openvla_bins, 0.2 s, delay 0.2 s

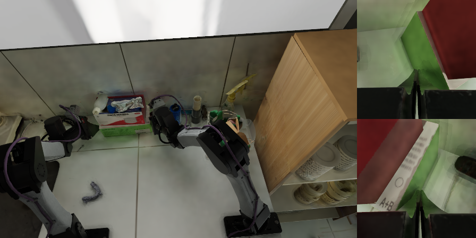R -120 19 1017, -55 -34 77, 82 -39 42, 0. L -370 37 999, 46 -48 75, 85 0 -52, 0. Camera 893, -2 -55 -83

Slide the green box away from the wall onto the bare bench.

126 128 128 128 127 128 0 130 128 129 128 129 129 0
